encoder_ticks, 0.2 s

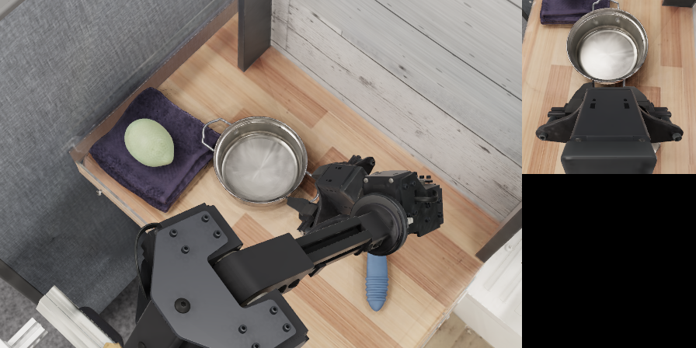R joints -12 28 14 41 71 -131, 326 26 32, -6 64 -77, 100 9 0, 37. Camera 88 -114 763, 28 25 -93, 67 -75 0
1911,2362,2207,2511,2852,562,37

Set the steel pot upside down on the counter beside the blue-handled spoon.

1920,2327,2209,2486,2854,598,0
